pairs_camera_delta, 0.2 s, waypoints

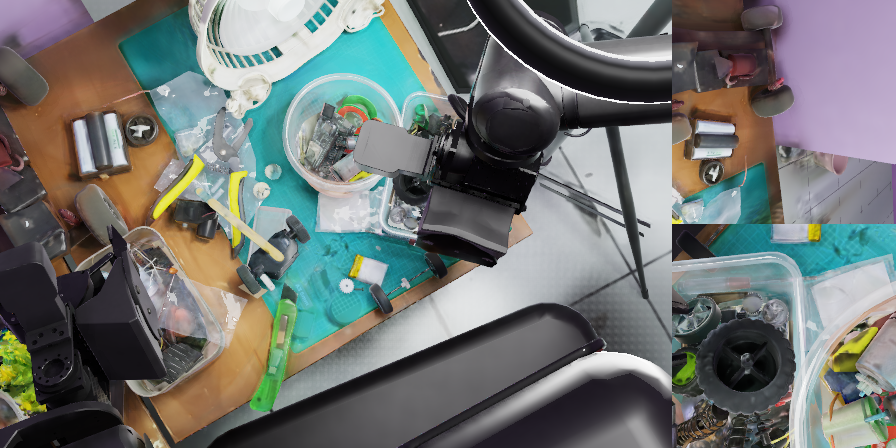R 143 -18 1213, 0 19 98, 28 -94 19, 24. L -284 20 1080, -27 -65 72, 94 -33 6, 105. Camera 1246, 0 -18 -98

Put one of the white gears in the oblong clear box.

R: position x=-4 y=-2 z=-3 rotation rx=+0.2 ry=-0.7 rz=+0.2 grip=+3
